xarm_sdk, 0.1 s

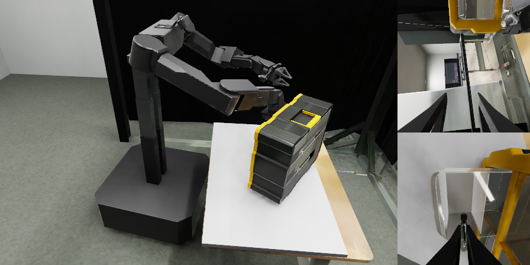R 657 -35 140, 13 -5 -99, 90 -41 14, 8. L 693 149 309, 84 -53 -15, -12 8 -99, 38. Base. Camera 613 -1216 888, -22 80 -56, 96 27 0
right.set_servo_cartesian([656.8, -34.7, 139.6, 171.7, -0.3, 65.9])
right.set_gripper_position(67)
left.set_servo_cartesian([692.9, 148.7, 309.1, -98.4, 0.4, -122.4])
left.set_gripper_position(322)
base.move(0.0, 0.0, 0.0)

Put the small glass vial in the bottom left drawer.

right.set_servo_cartesian([660.8, -34.5, 138.3, 171.7, -0.6, 65.7])
right.set_gripper_position(17)
left.set_gripper_position(338)
